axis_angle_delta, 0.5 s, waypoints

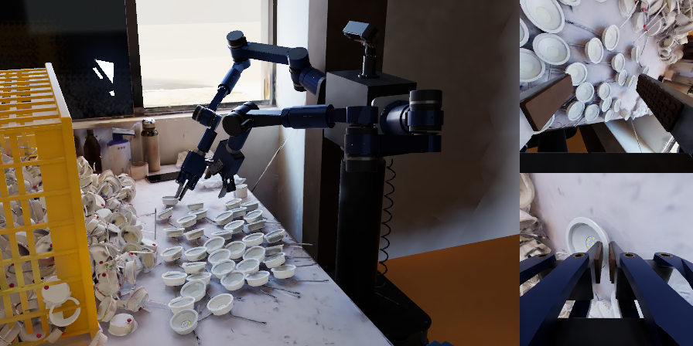R 563 -330 34, 54 20 -81, -84 3 -55, 7. L 520 48 207, 20 -50 -84, 32 -78 54, 74. Camera 933 1618 845, -32 -88 -34, -94 34 0

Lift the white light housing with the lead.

right position: 0.0 0.0 -0.1; rotation: -0.51 0.85 0.12 0.1; gripper: 2.2
left position: 0.0 0.0 0.0; rotation: -0.34 0.01 0.94 0.1; gripper: 7.5
